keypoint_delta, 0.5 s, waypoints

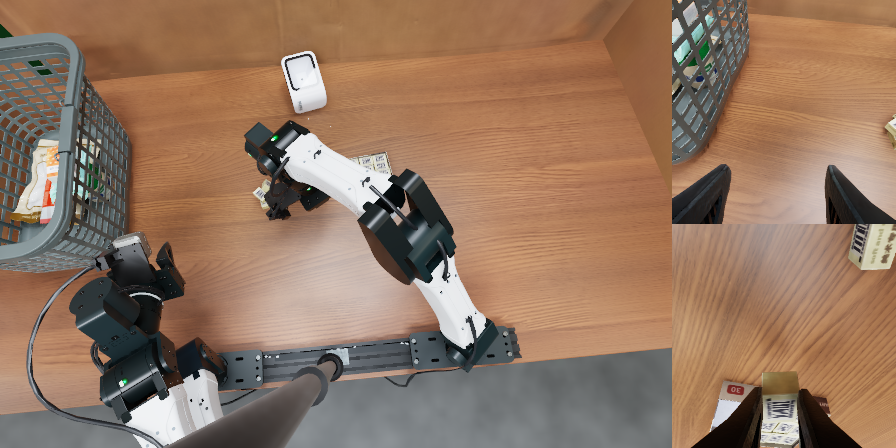R -49 759 330, 20 96 19, -52 -6 85, 19. L -334 641 159, -24 50 83, 96 0 28, 51. Camera 824, -1 95 32, 100 1 0

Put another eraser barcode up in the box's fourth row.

R572488527496500487516501482 L500500500504500501495500499
